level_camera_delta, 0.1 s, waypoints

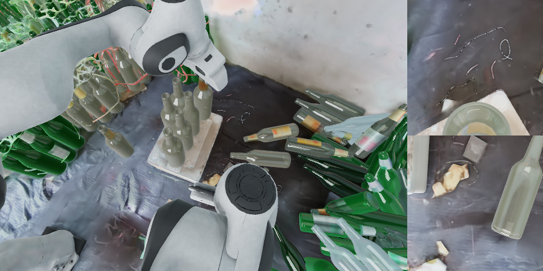R 69 542 39, 2 100 -1, 96 -2 -29, 78. L -3 474 425, 17 97 17, 69 0 -72, 28. Camera 866, 0 91 41, 100 0 0

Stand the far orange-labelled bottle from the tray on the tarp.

L503482504499499500472
